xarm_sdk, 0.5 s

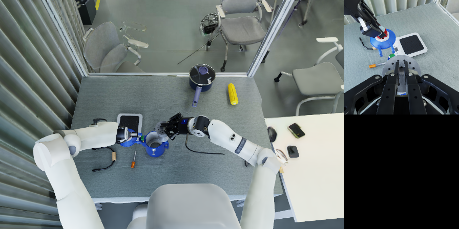R 481 28 294, 30 73 -62, 92 -38 -1, 11. L 478 214 213, 39 1 -92, 1 100 1, 32. Camera 45 15 1211, 48 -3 -88, -3 -100 1
right.set_servo_cartesian([480.6, 28.3, 294.1, -179.1, -52.0, 66.7])
right.set_gripper_position(105)
left.set_servo_cartesian([477.5, 214.0, 212.8, 179.3, 22.7, 179.0])
left.set_gripper_position(308)

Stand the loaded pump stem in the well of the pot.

right.set_servo_cartesian([483.5, 69.8, 283.7, -179.0, -52.3, 69.1])
right.set_gripper_position(0)
left.set_servo_cartesian([477.8, 214.0, 212.7, 179.3, 22.8, 179.1])
left.set_gripper_position(0)
